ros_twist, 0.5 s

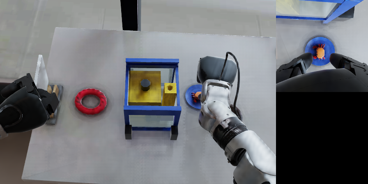R 420 -146 52, 8 14 -99, 100 3 8, 31, tips -16 66 129, -17 103 123, -50 42 51. L 358 234 140, 92 9 -39, 7 -99 -8, 7, tips -8 69 118, -4 85 120, 41 35 57. Camera 6 4 773, 49 1 -87, 1 -100 -1

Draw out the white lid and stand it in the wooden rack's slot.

right_twist: {linear: {x: 0.000, y: 0.000, z: 0.000}, angular: {x: 0.00, y: 0.00, z: 0.00}}
right_gripper: {position: 0.038}
right_thumb: {thumb_x: 0.000, thumb_y: 0.000, thumb_z: 0.000}
right_index: {index_x: 0.000, index_y: 0.000, index_z: 0.000}
right_middle: {middle_x: 0.000, middle_y: 0.000, middle_z: 0.000}
left_twist: {linear: {x: -0.001, y: -0.001, z: -0.002}, angular: {x: -0.01, y: 0.01, z: 0.00}}
left_gripper: {position: 0.000}
left_thumb: {thumb_x: 0.000, thumb_y: 0.000, thumb_z: 0.000}
left_index: {index_x: 0.000, index_y: 0.000, index_z: 0.000}
left_middle: {middle_x: 0.000, middle_y: 0.000, middle_z: 0.000}
